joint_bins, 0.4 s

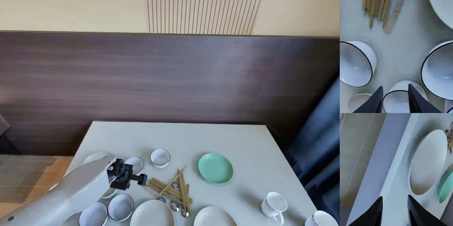R joints 42 -65 33 126 55 -27 10, 191 -217 92, 58 30 -76, 67 35 65, 30. L joints 25 50 -51 -99 -34 28 64, 536 246 129, 24 -4 -97, -95 17 -25, 30. Torso joints -442. Base. Head 0 40. Camera 153 60 867, 76 -1 -65, 0 -100 1

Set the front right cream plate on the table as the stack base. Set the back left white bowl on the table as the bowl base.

128 128 128 128 128 128 128 83 128 128 128 128 128 128 128 88 128 144 128 128 128 128
